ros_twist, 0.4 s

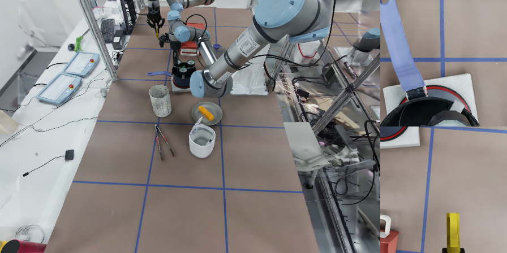R 668 -273 239, 0 0 -100, 99 10 0, 15. L 509 -16 165, 0 0 -100, -1 -100 0, 56. Camera 369 1119 1017, 3 -57 -82, -100 -4 0

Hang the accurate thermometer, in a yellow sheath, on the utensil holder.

right_twist: {linear: {x: 0.000, y: 0.000, z: 0.000}, angular: {x: 0.00, y: 0.00, z: 0.00}}
right_gripper: {position: 0.000}
left_twist: {linear: {x: -0.011, y: 0.007, z: 0.069}, angular: {x: -0.13, y: -0.24, z: 0.00}}
left_gripper: {position: 0.016}
